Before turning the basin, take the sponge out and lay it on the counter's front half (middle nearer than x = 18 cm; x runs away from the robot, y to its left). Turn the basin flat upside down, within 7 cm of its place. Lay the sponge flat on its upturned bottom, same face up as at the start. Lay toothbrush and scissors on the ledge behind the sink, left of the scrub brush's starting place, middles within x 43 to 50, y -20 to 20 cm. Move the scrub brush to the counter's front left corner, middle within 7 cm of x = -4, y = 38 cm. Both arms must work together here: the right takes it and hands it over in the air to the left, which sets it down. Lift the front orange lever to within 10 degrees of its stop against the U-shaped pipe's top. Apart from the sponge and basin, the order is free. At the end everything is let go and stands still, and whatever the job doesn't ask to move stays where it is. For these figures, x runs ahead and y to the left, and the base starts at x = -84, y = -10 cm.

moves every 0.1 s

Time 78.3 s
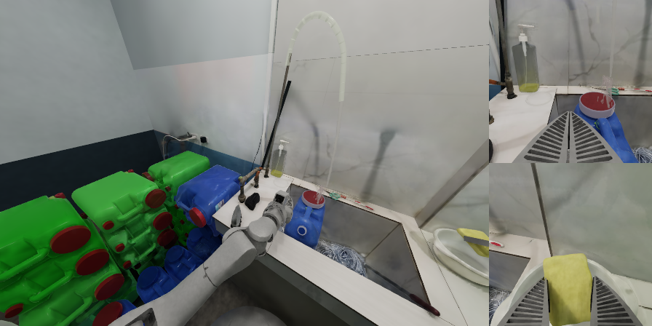C530 R721631322530564571593497463066e617583233 L553626374553531579583498444000e433607266 E500530

R480486477513501492490
R471490468508501492490
R465492461505502493490
R459500453499503495490
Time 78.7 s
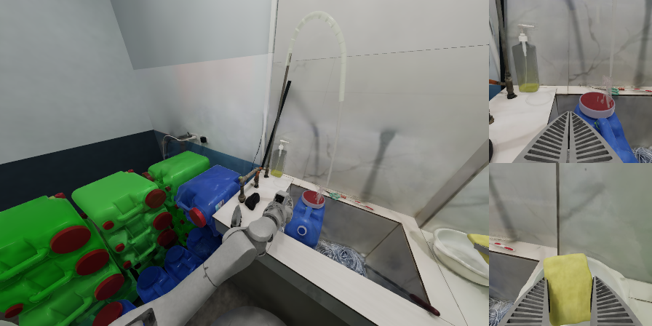C530 R711625312537552577592491462066e603595217 L553626374553531579583498444000e433607266 E500530

R456507449495503496490
R455510447493503498490
R456512446491504500490
R457517447489504503490
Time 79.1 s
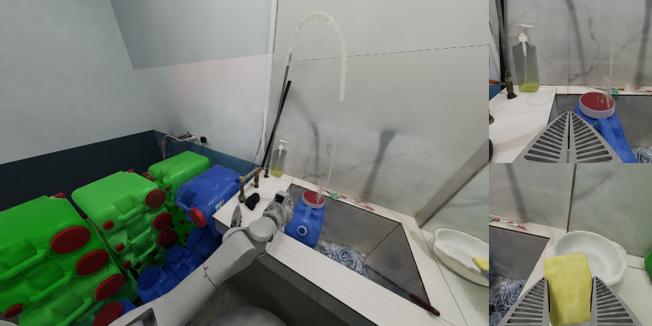C530 R692628294541557571590485460066e584599200 L553626374553531579583498444000e433607266 E500530

R458520448489504506490
R459525451487504511490
R458530455486504514490
R463533463488504514490
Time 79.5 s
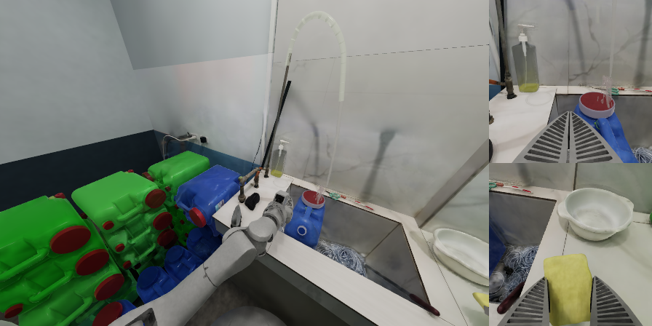C530 R673640273534576555590492456066e576594189 L553626374553531579583498444000e433607266 E500530

R467536468489503514490
R479536482493501509490e500493492
R492534491497501504490
R500525495
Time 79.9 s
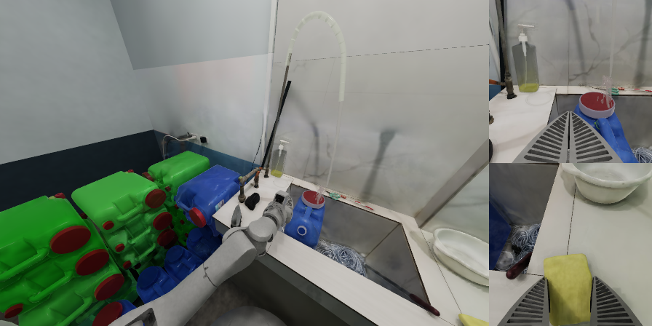C530 R665654267526584548589499455066e576592186 L553626374553531579583498444000e433607266 E500530

R502517497
R504509499
R503506500
R503503500
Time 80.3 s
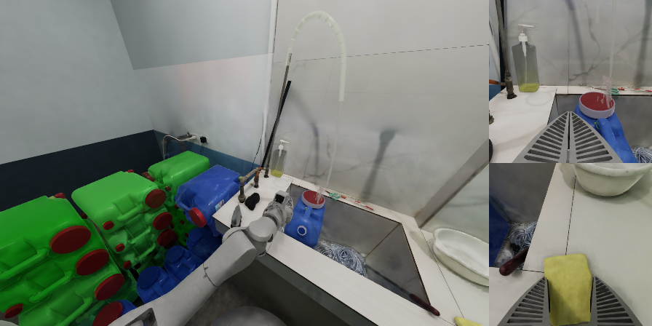C530 R665658266526584548589499455065e574593187 L553626374553531579583498444000e433607266 E500530

R503501500e500498497
R503500499e501497497
hold
hold
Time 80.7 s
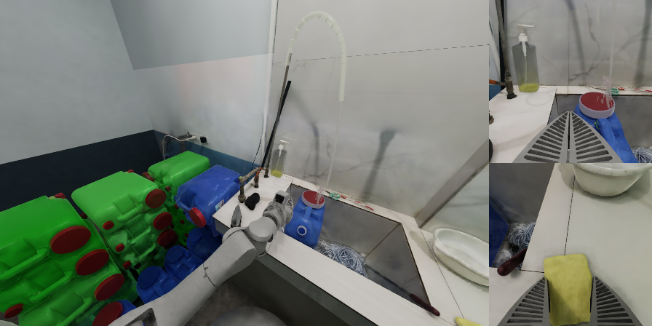C530 R665658266526584548589498454065e575592186 L553626374553531579583498444000e433607266 E500530

hold
hold
hold
hold
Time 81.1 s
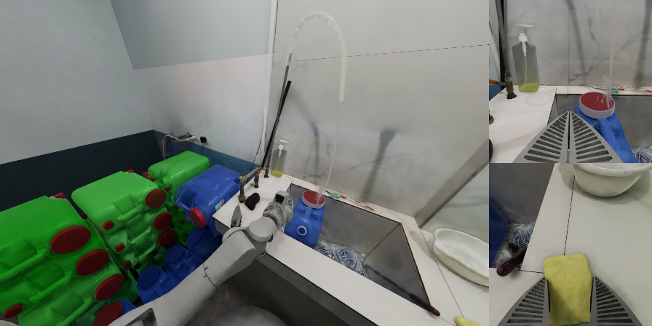C530 R665658266526584548589498454065e575592186 L553626374553531579583498444000e433607266 E500530

R500500500500500500532
R500499500500500500533
R500498500500500500522
R500498499
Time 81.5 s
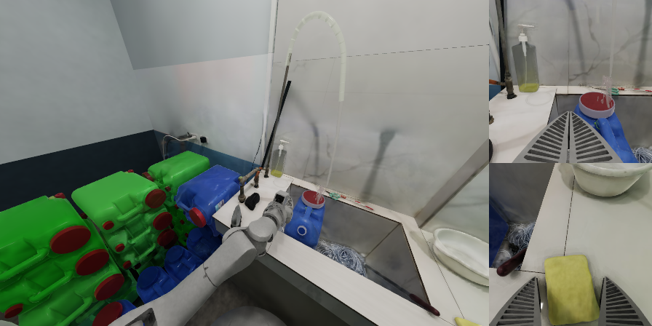C530 R665658266526584548589498454096e575592186 L553626374553531579583498444000e433607266 E500530

R498490497
R497482494
R499470494498496494500
R502460495496492488500e499477476
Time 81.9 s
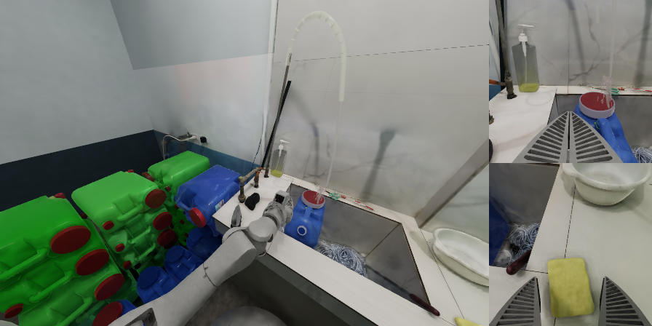C530 R665649265529583548590493458096e574588182 L553626374553531579583498444000e433607266 E500530

R512467505494486480500e497474474
R520480514491481473500
R522485519491480471500
R522483520491480471500
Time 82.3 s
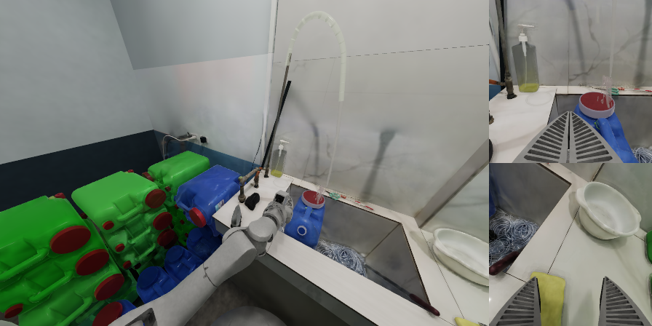C530 R673640271547574548588455484096e573579173 L553626374553531579583498444000e433607266 E500530

R522483520491480472500
R521483521491479472500
R522486519491480472500
R521487519491480472500
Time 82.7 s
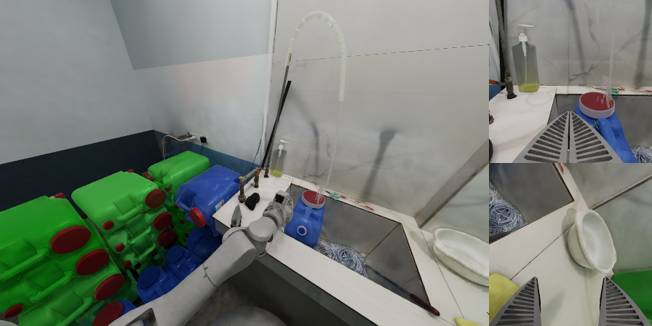C530 R682634279560558555562423514096e576571169 L553626374553531579583498444000e433607266 E500530

R523490522491480473500
R524494524491481474500
R523506524494488483500
R521516524497494492500
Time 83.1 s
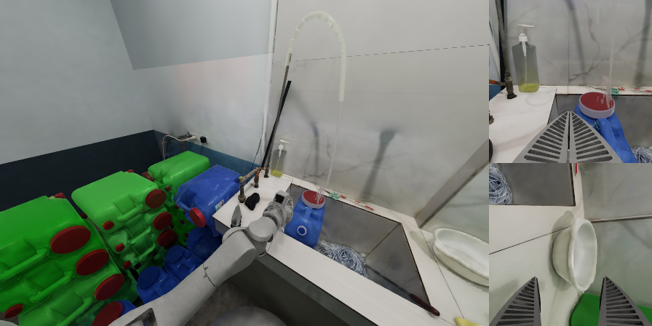C530 R692635287563547562533411533096e584570171 L553626374553531579583498444000e433607266 E500530

R515512520500497496500
R510508515
R505503508
R502499505
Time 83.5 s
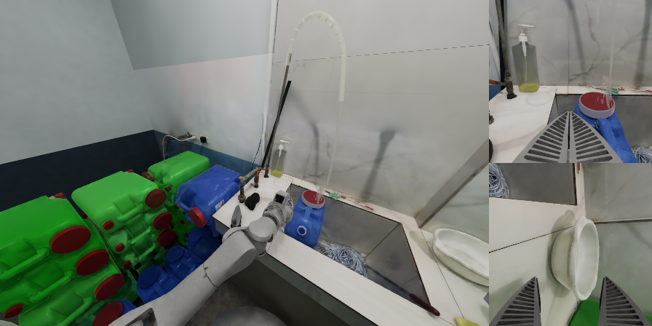C530 R695638291563545563531411533096e588573175 L553626374553531579583498444000e433607266 E500530

R500498503
R500498502
R500498502
R500498502
R500498502
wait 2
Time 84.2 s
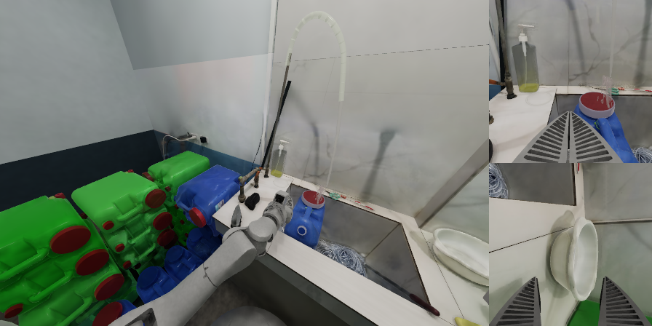C530 R695638292563545564530411533096e588574176 L553626374553531579583498444000e433607266 E500530

R503502507500500500460
R506506513500500500460
R511510516499500500475
R514511517
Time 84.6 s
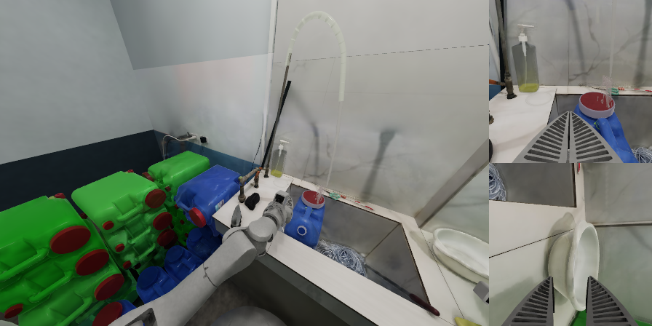C530 R697640297562545564530411534051e591576179 L553626374553531579583498444000e433607266 E500530

R513508513
R510506508
R505504503
R502502501
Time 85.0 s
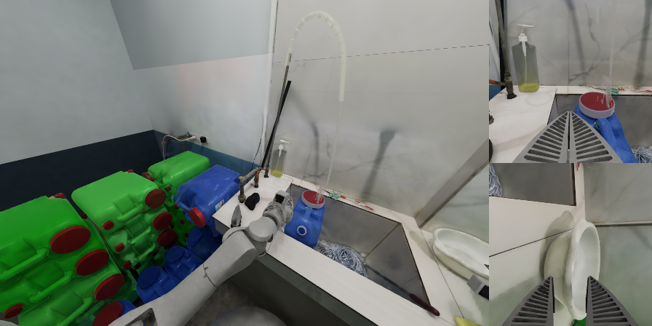C530 R701642301562544564529410534051e594579183 L553626374553531579583498444000e433607266 E500530

R501502499
R501503498
R501503498
R500502498
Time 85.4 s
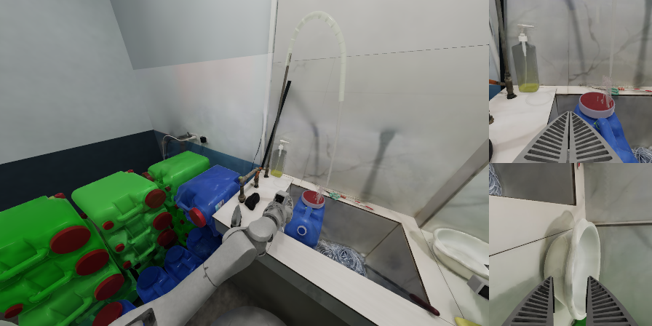C530 R701642301563545564529411534051e594579183 L553626374553531579583498444000e433607266 E500530

R500501498
hold
hold
R500501499500501500460
R500500499500501500460
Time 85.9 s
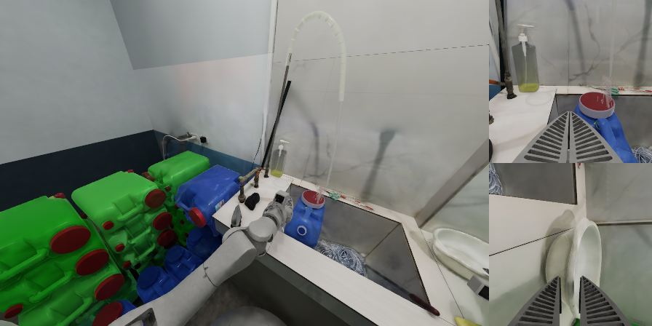C530 R701643301563545564530411534029e594579183 L553626374553531579583498444000e433607266 E500530

R500499500500500500472
R500499501500500500493
R500499501501500500494
R501499500501500500494
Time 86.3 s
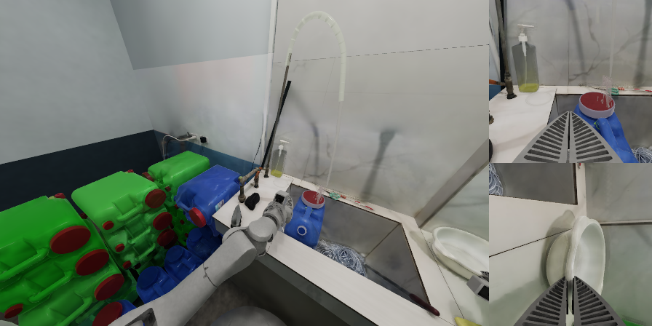C530 R701643301563545563530411534007e594579183 L553626374553531579583498444000e433607266 E500530

R501492500502501501494
R500485501504501502494
R499477501506502503494
R499475500507502505494
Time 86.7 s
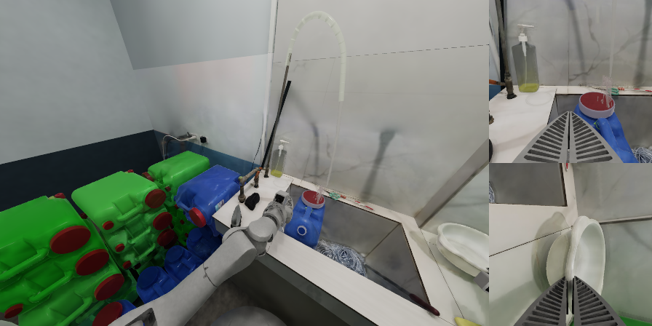C530 R701637301563544565533410529007e593579182 L553626374553531579583498444000e433607266 E500530

R499480500505502504494
R499487499503501502494
R500493499
R500498499
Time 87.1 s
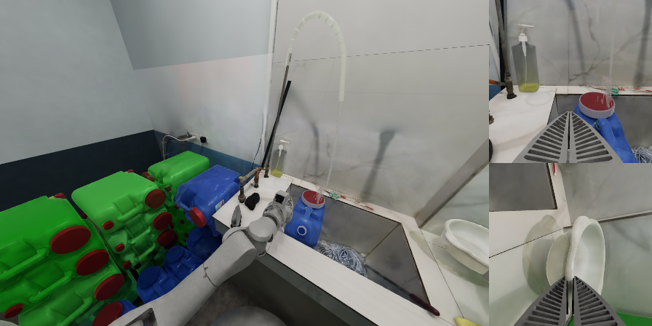C530 R701631301562542566537410523007e592578181 L553626374553531579583498444000e433607266 E500530

hold
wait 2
R499498500505502503494
R500496500510504507494
R501491501520507512494
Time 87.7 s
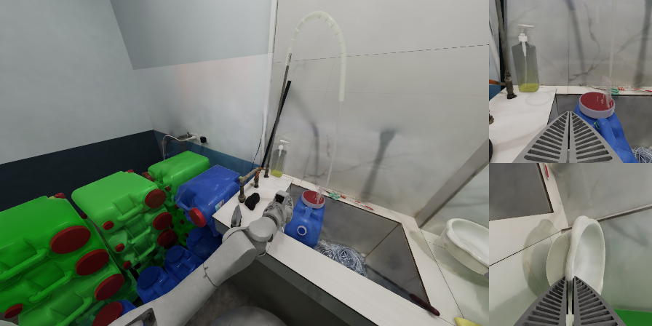C530 R700631301562540568545411512007e589581182 L553626374553531579583498444000e433607266 E500530

R501490500528510516494
R501489499533512520494
R502488500535513522494
R502488500536514522494
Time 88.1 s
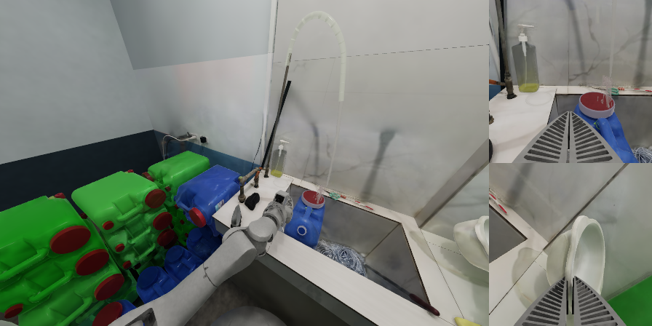C530 R700627301563526573567434465007e577592188 L553626374553531579583498444000e433607266 E500530

R501488499536514523494
R502490499536513524494
R501493500536512524494
R501497501535510525494
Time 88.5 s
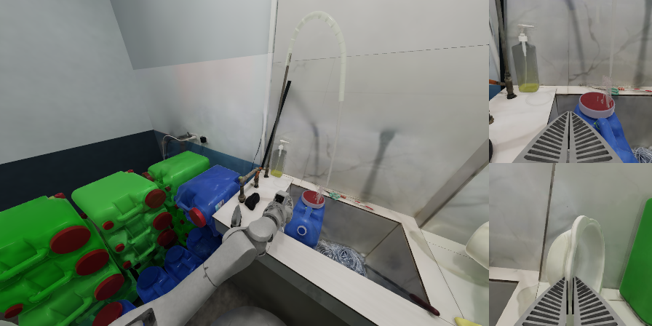C530 R701623301570512571572487431007e566603200 L553626374553531579583498444000e433607266 E500530

R501499502535509526494
R502503502534507527494
R501507503534506528494
R502510504534505528494
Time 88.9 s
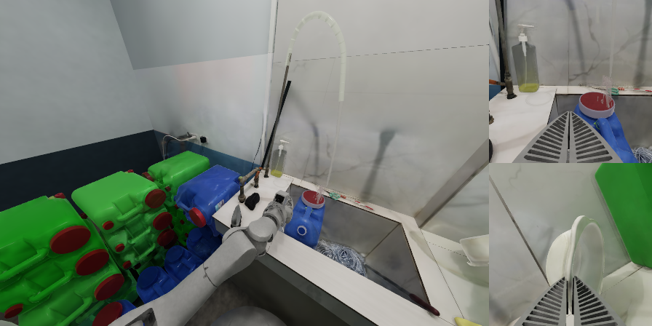C530 R702623300573505568560542432007e559608211 L553626374553531579583498444000e433607266 E500530

R501512506534503528494e496507522
R502512505533502527494e499505519
R503511503532502527494
R501510505530502525494
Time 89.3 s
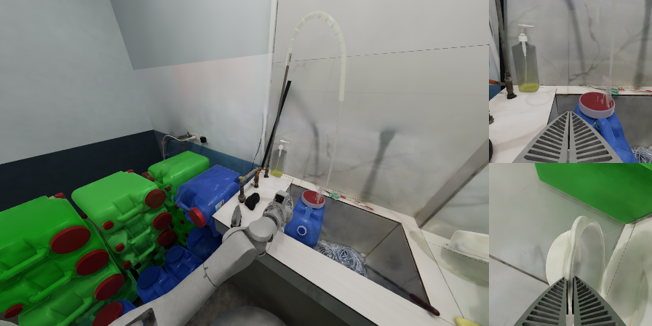C530 R703627301575501566526591468007e558611221 L553626374553531579583498444000e433607266 E500530

R500511506526502522494
R500514504519502516494
R500516504514501512494
R500516502510500509494e503500502
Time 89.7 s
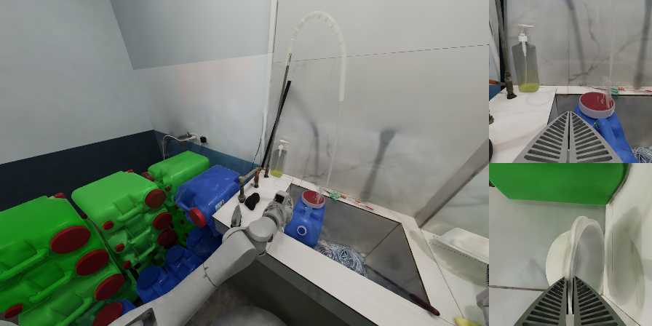C530 R703632302576500564505600494007e558612227 L553626374553531579583498444000e433607266 E500530

R499515502507500506494e504500498
R499509501503500502494
R501504499
hold
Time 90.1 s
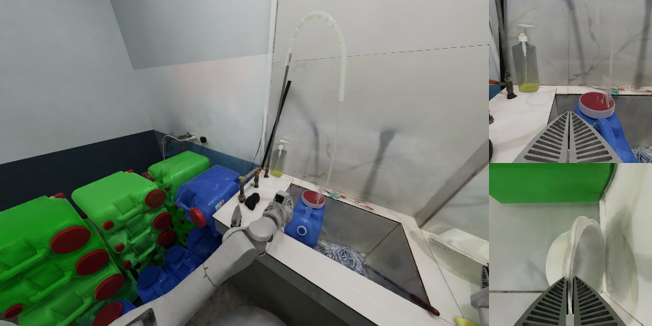C530 R703635303576500564502600498007e559612226 L553626374553531579583498444000e433607266 E500530

hold
hold
R501505501497500503540
R502509502495500506540
